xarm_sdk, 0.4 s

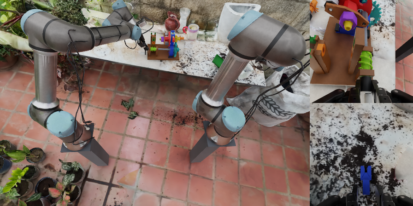R 499 -609 27, 24 10 -97, 34 -94 -1, 34. L 588 11 92, -18 -48 -86, -98 1 20, 23. Camera -341 3 944, 49 -4 -87, -4 -100 2
right.set_servo_cartesian([499.3, -608.5, 27.0, -179.5, -14.8, 19.9])
right.set_gripper_position(333)
left.set_servo_cartesian([587.7, 10.8, 92.4, 167.3, -27.9, -84.4])
left.set_gripper_position(220)

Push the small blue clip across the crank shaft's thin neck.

right.set_servo_cartesian([501.3, -607.8, 17.7, -179.5, -14.8, 19.8])
right.set_gripper_position(1)
left.set_servo_cartesian([587.5, 10.6, 92.2, 167.2, -27.8, -84.4])
left.set_gripper_position(0)
